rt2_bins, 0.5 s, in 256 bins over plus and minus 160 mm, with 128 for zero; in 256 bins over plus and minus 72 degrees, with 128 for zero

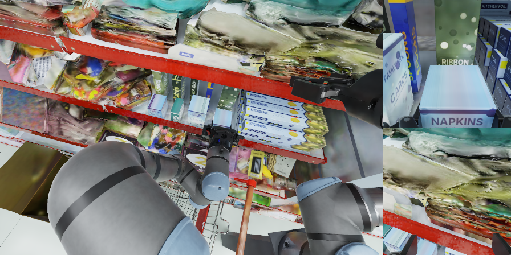R 372 -307 412, 84 0 -54, 2 -100 2, 88. L 484 -208 55, 89 -30 -35, -32 -95 1, 72. Camera 130 -12 655, 50 -10 -86, -11 -99 5

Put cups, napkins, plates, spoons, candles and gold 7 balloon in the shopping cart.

0 128 128 128 128 128 128 0 125 129 157 128 128 128 178
